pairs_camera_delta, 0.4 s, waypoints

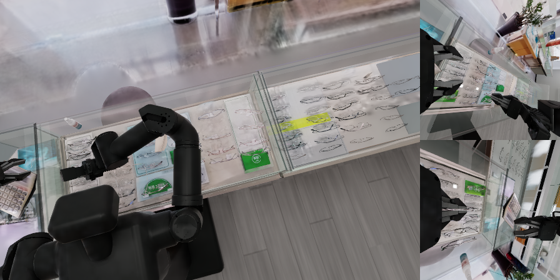R -541 136 1060, -69 20 69, -26 -97 2, 4. L -766 114 1016, 59 -22 77, 56 80 -21, 49. Camera 1155, -1 -24 -97

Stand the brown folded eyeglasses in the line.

R: position x=-50 y=+25 z=+42 rotation rx=-0.3 ry=+0.0 rz=-0.1 grip=-4 | L: position x=+0 y=+0 z=+0 rotation rx=+0.0 ry=+0.0 rz=-0.1 grip=+1
